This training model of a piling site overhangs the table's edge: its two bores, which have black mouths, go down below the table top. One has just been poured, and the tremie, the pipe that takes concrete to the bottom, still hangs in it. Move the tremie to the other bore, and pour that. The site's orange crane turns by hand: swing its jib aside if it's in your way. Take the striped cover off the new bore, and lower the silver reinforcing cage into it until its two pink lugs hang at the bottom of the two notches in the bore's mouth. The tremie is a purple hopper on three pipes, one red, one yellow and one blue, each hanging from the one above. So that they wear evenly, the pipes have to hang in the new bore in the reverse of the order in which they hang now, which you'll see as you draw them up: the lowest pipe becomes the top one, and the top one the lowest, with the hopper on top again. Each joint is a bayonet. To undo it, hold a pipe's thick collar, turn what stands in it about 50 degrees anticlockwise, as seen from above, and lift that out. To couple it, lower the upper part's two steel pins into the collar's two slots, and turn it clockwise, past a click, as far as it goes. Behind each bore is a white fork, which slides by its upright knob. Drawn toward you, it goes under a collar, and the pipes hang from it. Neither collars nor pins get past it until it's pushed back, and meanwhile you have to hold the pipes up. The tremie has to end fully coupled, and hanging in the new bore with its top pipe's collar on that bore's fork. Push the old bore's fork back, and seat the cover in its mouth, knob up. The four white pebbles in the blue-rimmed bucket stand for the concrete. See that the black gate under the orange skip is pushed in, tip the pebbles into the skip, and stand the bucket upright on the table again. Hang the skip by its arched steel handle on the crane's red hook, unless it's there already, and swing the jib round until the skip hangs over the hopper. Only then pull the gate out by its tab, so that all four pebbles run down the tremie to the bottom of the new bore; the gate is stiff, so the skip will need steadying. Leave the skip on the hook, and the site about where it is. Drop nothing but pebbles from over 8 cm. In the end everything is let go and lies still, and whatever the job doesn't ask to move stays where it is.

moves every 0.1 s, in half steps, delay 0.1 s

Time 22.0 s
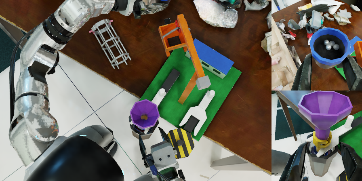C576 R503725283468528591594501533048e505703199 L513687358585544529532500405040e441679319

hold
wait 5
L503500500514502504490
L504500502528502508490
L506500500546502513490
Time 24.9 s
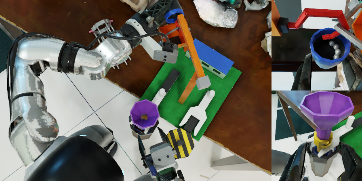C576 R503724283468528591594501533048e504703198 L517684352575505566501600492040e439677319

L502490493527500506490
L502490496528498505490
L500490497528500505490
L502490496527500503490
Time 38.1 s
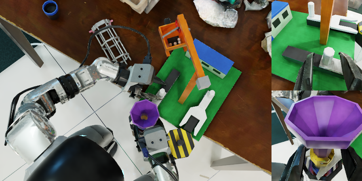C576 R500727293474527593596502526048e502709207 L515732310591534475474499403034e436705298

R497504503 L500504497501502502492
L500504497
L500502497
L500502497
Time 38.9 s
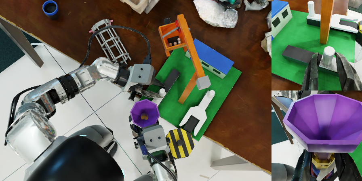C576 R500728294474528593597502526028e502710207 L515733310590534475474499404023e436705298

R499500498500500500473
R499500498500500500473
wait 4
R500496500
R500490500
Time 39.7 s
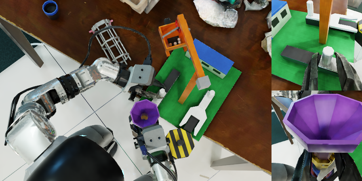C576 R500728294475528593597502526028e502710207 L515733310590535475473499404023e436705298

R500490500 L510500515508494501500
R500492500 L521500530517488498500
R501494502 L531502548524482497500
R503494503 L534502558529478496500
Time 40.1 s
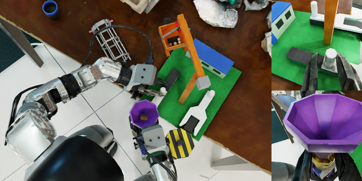C576 R499728293474529592596502526028e502709207 L517733313591536480476505403023e437705299

R503494503 L535502562531476497500
R503494503 L535504562531476497500
R503494503 L532504555529478496500
R503494503 L526506549526482499500
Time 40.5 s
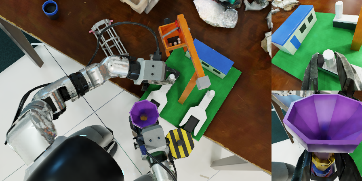C576 R499728293474529592596502526028e502709207 L524732322593536498489523403023e442705300

R503494503 L513506531516488500500
R503494503 L504506517508494501500
R500466503502494499490 L499504511503496500513
R498438501502488499490 L499502511501496502513
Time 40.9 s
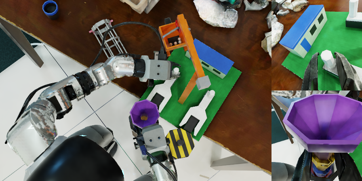C576 R500727293475529592597501526028e503709207 L527733326594535505494531405026e445705300

R497422500501484502490 L494502500500496500508
R496426498501484504490 L490500488
R496456498498490504490 L459486483499500498500
R496480498 L430476484497504500500
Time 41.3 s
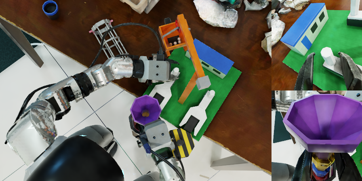C576 R500716294468528590594500534028e508709209 L525733326593535507495532405036e443705299

R497496497 L407460457485516495528
L403444425471528488528
R497496500 L400436404461536483517
L402432400462540480500
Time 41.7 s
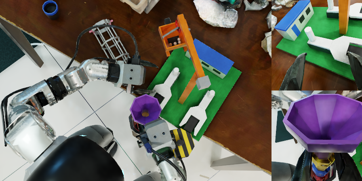C576 R500714294467529590594501535028e509709210 L507729317593535494485522403062e427703296

L408436403462540480500
L413436409465538481500
Re510494496 L457456429474524485500
Re510494496 L496476450485514489500
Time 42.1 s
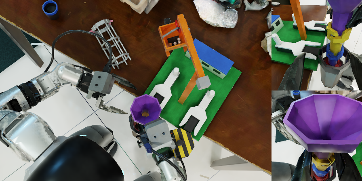C576 R500714294467529590594501535028e509709210 L492720300591523466464502407064e415698291

L513490475492504494500
R498496501 L505500488
L497504497
L496504498
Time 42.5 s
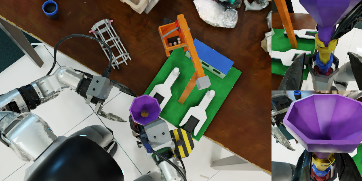C576 R499714293466529589594502535028e510708210 L493717296590518461460500408064e414698290

L496504498
L496504498
L496504498
L496506498
L496506498
L497504500
L497504500
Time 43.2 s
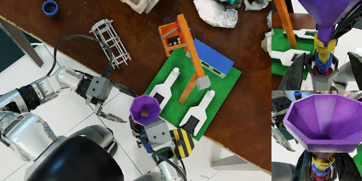C576 R499714293466529589594501535028e510708210 L492718295590518461460500408064e414698290

L497504500
L497504500
L497504500
hold
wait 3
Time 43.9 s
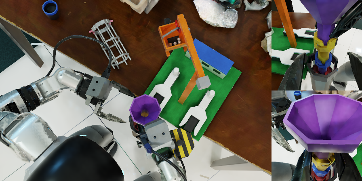C576 R499714293466529589594501535028e510708210 L492718295590518461461499408064e414698290

hold
L526504490
L551510479
L559516473
L549516474
L527512482
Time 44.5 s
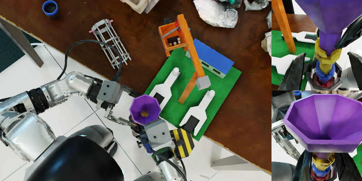C576 R499714293466529589594502535028e510708210 L500719293591516462462499408064e418701290

L511506491
L503504497503500503460
L502500499503500500460
L503500497503502500460
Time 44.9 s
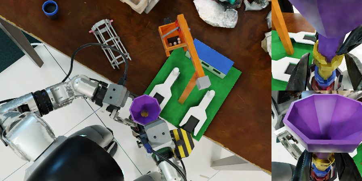C576 R500714294466529590594501535028e510708210 L502721291591518462462498408046e420703290

L502498499503502500461
L502498499503502500461
L502498499502502499461
hold
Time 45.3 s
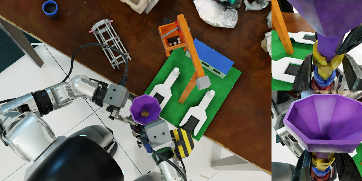C576 R500714294466529590594501535028e510708210 L502721291591518462462499408040e420703290

hold
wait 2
R500500500500488500490 L502498499503514500490
R499500498500476500490 L500498497501526502490
R499500498501468502490 L499500496500532500490
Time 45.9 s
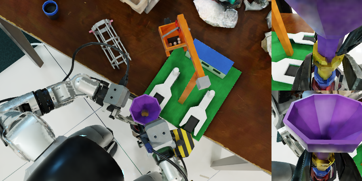C576 R500714294463529588592501539028e511708210 L502720291589518458458500409040e421703291

R496502498500466503490 L496500495497534500490
R496502498500466503490 L496500495497534500490
R497500497500464503490 L496498495497536500490
R496500495500464503490 L495500494497536500490
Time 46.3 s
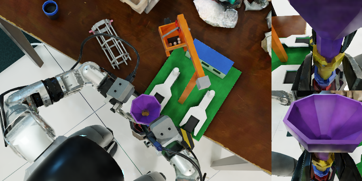C576 R500714294446529579582501557028e518706214 L502721291579519441440500420040e427702297

R496500495500464503490 L496498495497534500490
R497500497500478503490 L497498497497522500490
R499500498500490503490 L499498498496510498490
R500486500 L499496498
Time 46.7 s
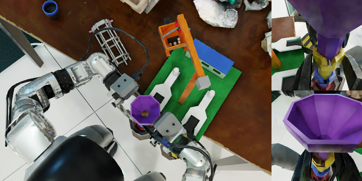C576 R499714293432528568571501570028e522705218 L501721290567519428427499431040e433702301

R501472502 L503492500
R504460502 L503492500
R504456502 L504492502e499490511
R505472503 L504492502e499490511
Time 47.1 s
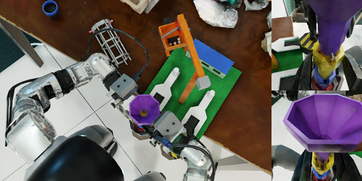C576 R498710293431528567570501572028e523704219 L501721290566518427426499432040e433702301

R504486502 L503492503
R506496500 L504492502
R507498502 L504492505
R507500502 L504492505
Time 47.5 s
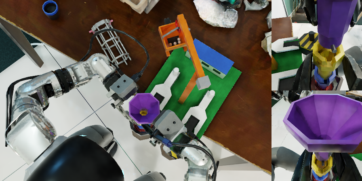C576 R498707293431527567570502572028e524703219 L501721290566518427426498433040e433701302

R507500502 L504492505
R507500502 L504492505
R507500502 L504492505
R507500502 L504492505
R505500503 L503494503
R504500502 L503496503
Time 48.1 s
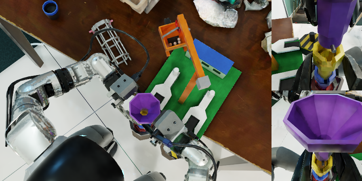C576 R499707293431527567570501571028e524703219 L501721290566517427426499432040e433701303

hold
hold
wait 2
R529500485500504500490
R559500470500506500490
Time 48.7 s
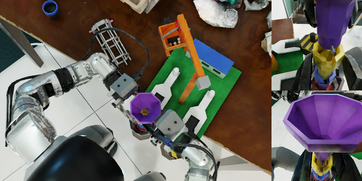C576 R499707293432528568571502571028e525703219 L501720290566517427426499432040e433701303

R596500451500510500490
R616496442503512500490
R624516466503514500490 L498470501
R625536497506516500490 L498438501
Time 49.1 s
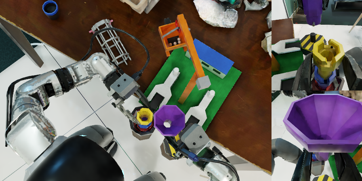C576 R515708285436529571575503567028e526700214 L501720290567517427426499432040e432700303

R609566537503514500490 L500406497500500503490e471454533
R594588556496514498490 L502392493e476448537
R566590554492510499490e519496592 L501372492
R550586542492508499490 L502360490
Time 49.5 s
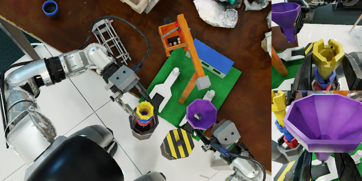C576 R533716293442524578580500560028e528700225 L501705291567520428427499432040e427693308

R527574525492504499490 L471392509496476498490
R509566519494500500490 L441432527494448500490
R503546500493500498490 L426466537499434498490
R498528494495498497490e502494517 L435464541508434491490
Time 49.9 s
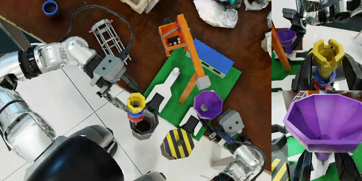C576 R538726299444525579582502557028e530698238 L494691294579520442442493419040e416683306

R499512490496498495490 L452468536511448488490
R496504498 L464470531514460488490
L483478520510480494490
L491492511506490498490
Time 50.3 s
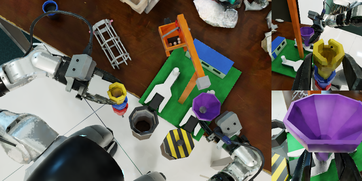C576 R538729298444527579582502557028e530698240 L486688299593518469469496405040e403677293

L498498504
hold
L497504503
L497504503
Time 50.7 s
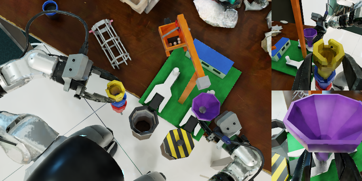C576 R538729298444527578582502558028e530698240 L485687300594518471471498404040e402677291

L497504503
L497504503
L497504503
L497504503
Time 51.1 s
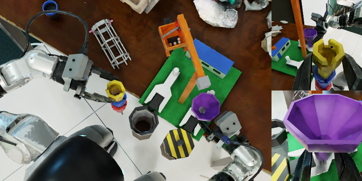C576 R538729298444528578581502558028e530698240 L485687300594518471471498404040e402677291

L498504501
hold
hold
hold
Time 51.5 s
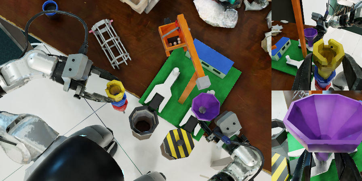C576 R538729298444528578581502558028e530698240 L485687300594518471471498404040e402677291

hold
hold
hold
hold
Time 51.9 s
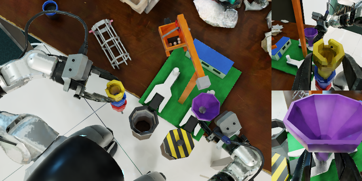C576 R538729298444528578581502558028e530698240 L485687300594518472472498404040e402677291

hold
hold
hold
hold
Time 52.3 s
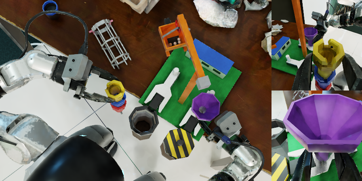C576 R538729298444528578581502558028e530698240 L485687300594518472472498404040e402677291

hold
hold
hold
hold
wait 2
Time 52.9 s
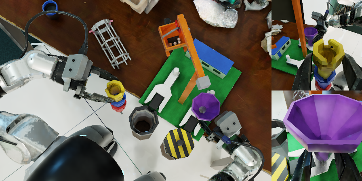C576 R538729298444528578581502558028e530697240 L485687300594518472472498404040e402677291

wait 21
R503504500
R506510498
R503516495
R501520492
R498516494
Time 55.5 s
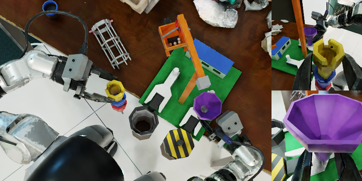C576 R539729298445527579582501557028e531695243 L485687300594518472472498404040e402677291

R497510497
R497506500497496500521
R497506500497496500521
R497506500498496501518
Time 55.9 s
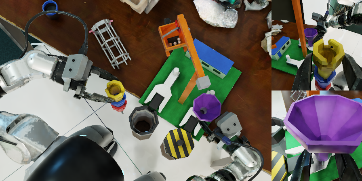C576 R539730298445528579582501557037e531695244 L485687300594518472472498404040e402677291

R499506498
R499506498
R499504498
hold
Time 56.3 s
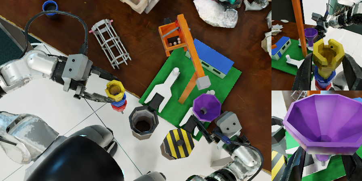C576 R539730298445529578582502557048e531695244 L485687300594518472472498404040e402677291

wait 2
R520492472
R538480443500502500500
R532482454
R515486481
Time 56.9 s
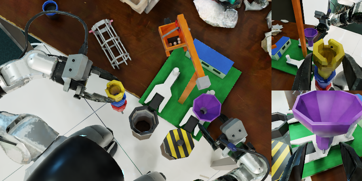C576 R542729292445531578582502557048e532695241 L485687300594518472472498404040e402677291

R501492502
R504496499e503496503
R504498499
R503498497
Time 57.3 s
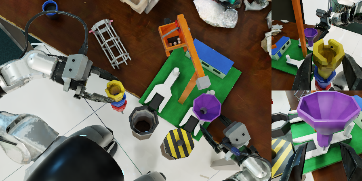C576 R543728291444529578582502558048e532695239 L485687300594518472472498404040e402677291

R504498499
R504496499e502496506
Re501496507
R504498499e501496507
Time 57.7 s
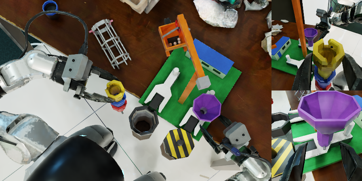C576 R543728291444530578582502558048e532695239 L485687300594518472472498404040e402677291

R504498502e499498508
R506498500e499498508
R506498500
R506498498
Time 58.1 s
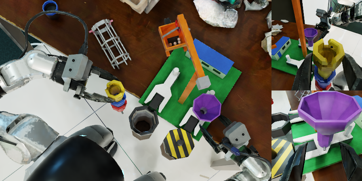C576 R543728291444529578582502558048e533694239 L485687300594518472472498404040e402677291

R504498499
R504498499
R504500499e497502505
R504500499
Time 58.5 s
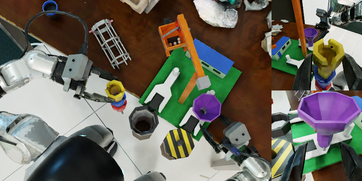C576 R543728291444529578582502558048e533694239 L485687300594518472472498404040e402677291

R504500499
hold
R504498499
R504498499
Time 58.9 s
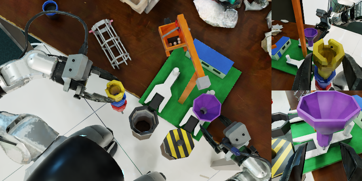C576 R543728291445530578582502557048e533694239 L485687300594518472472498404040e402677291

R504498499
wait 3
R502500499e500500500
Re500500497
R497500500e500500497
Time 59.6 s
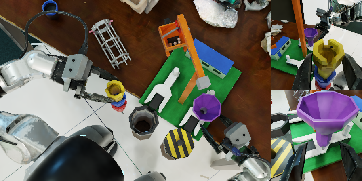C576 R543728291445529578582502557048e533694239 L485687300594518472472498404040e402677291

Re500500500
Re498500504
Re496502511
Re498502513
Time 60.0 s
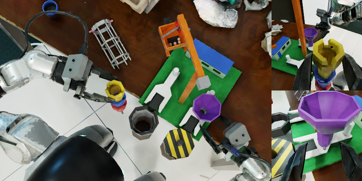C576 R543728291445529578582502557048e533694237 L485687300594518472472498404040e402677291

Re498502513
Re496502511
Re496502511
R504498502e496502511
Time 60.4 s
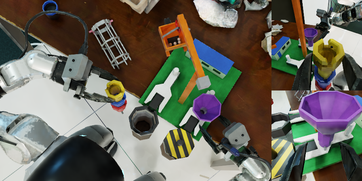C576 R542728291444529578582503557048e533694237 L485687300594518472472498404040e402677291

R504498502e496502511
hold
hold
hold
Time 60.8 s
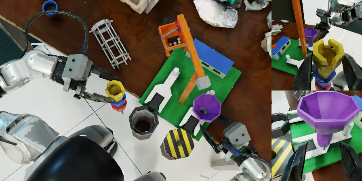C576 R543728291445529578582502557048e533694237 L485687300594518472472498404040e402677291

hold
R485500476496508498492
R471502451492518497492
R435498419489524496495
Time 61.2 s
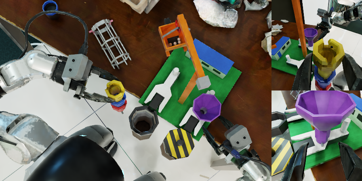C576 R544729287451532581586502551043e534692231 L485687300594518472472498404040e402677291

R402496424493526498500
R417492413491532492500
R419486428495530491500
R440494470500520494500
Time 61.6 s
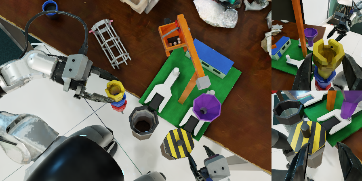C576 R533730269469542585595504532040e533680205 L485687300594518472472498404040e402677291

R457502505502510496500
R476506518
R487510503
R492506497
